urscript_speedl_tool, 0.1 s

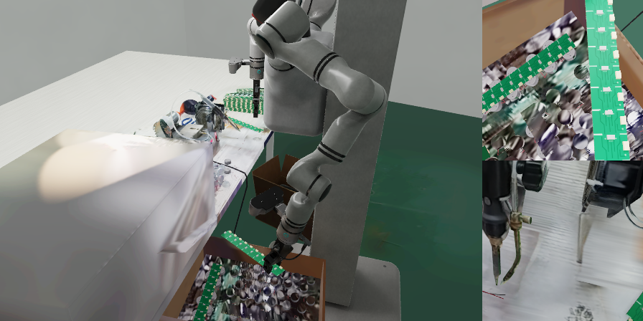R 59 608 1473, 0 100 0, 8 0 100, 49. L 85 770 798, -20 95 23, 73 -1 68, 30. Camera 721, 0 49 87, 100 0 0

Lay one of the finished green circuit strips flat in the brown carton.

speedl(in_tool([0.015, 0.071, -0.002, 0.03, 0.02, 0.73]), a=5) # right
rq_move(56) # right
speedl(in_tool([-0.026, -0.006, 0.014, 0.13, -0.04, -0.58]), a=5) # left
rq_move(255) # left
